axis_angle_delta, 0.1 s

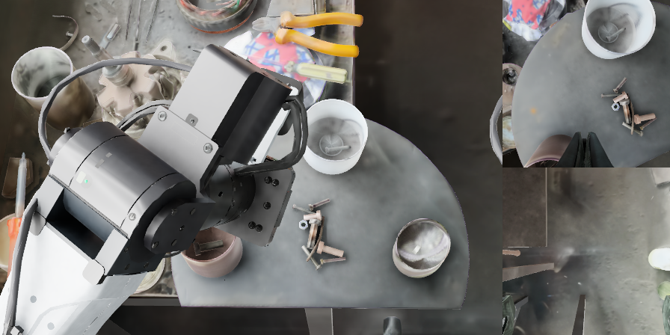R 277 -276 306, 47 0 -89, -2 -100 -1, 98. L 251 67 318, 42 -17 -89, -40 -92 -1, 5. Camera 3 -8 905, 41 12 -91, 3 -99 -11

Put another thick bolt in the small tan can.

right position: 0.0 0.0 0.0; rotation: 0.32 -0.83 -0.45 0.1
left position: -1.9 2.8 0.0; rotation: -0.20 -0.71 -0.68 8.2; gripper: 0.0
